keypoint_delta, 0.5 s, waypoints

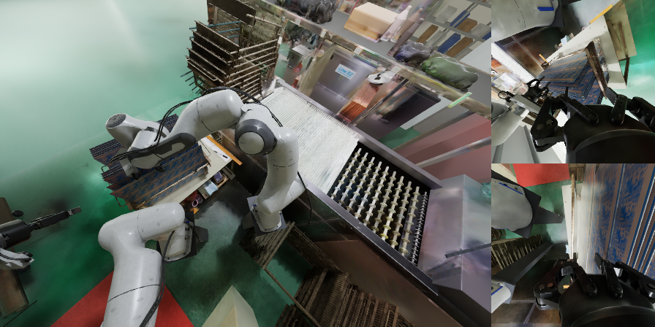R -378 731 330, 3 100 -3, -64 4 76, 47. L -623 667 87, 32 72 61, -88 47 -10, 87. Camera 1104, 11 88 46, 99 -12 0

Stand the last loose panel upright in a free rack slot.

R512409508506500491492501508 L500500500496502500504498501
